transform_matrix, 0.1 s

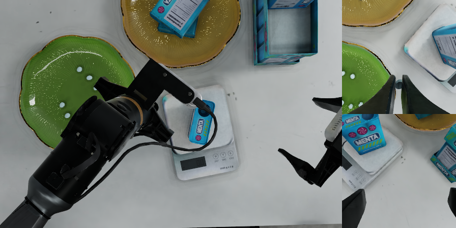R 258 -241 158, 36 53 -77, 81 -59 -2, 99. L 311 32 149, 15 -14 -98, -65 -76 1, 6. Camera 288 -29 805, 0 2 -100, -4 -100 -2
right matrix: 0.463 0.808 0.365 0.258 0.614 -0.589 0.526 -0.241 0.640 -0.020 -0.769 0.158; gripper: 0.099
left matrix: 0.743 -0.653 0.146 0.311 -0.638 -0.757 -0.141 0.032 0.202 0.011 -0.979 0.149; gripper: 0.006

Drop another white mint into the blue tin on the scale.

right matrix: 0.463 0.808 0.365 0.258 0.614 -0.589 0.525 -0.241 0.639 -0.019 -0.769 0.158; gripper: 0.100
left matrix: 0.662 -0.723 0.198 0.302 -0.687 -0.690 -0.225 -0.012 0.300 0.013 -0.954 0.185; gripper: 0.004
